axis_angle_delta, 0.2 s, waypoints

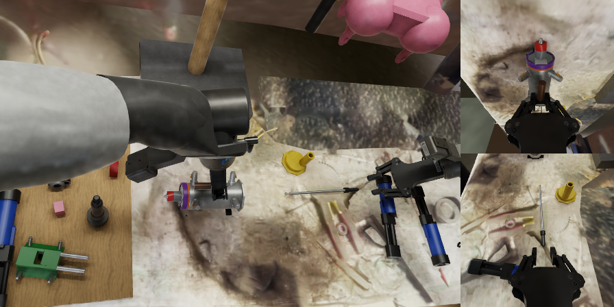R 415 -381 44, -1 70 -72, 100 1 0, 27. L 395 6 86, 0 -27 -96, 100 0 0, 18. Camera 154 193 707, 43 -30 -85, -11 -95 28

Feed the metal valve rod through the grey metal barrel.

right position: 0.1 0.9 -0.9; rotation: -0.16 0.05 0.99 0.5; gripper: 2.2
left gripper: 0.0
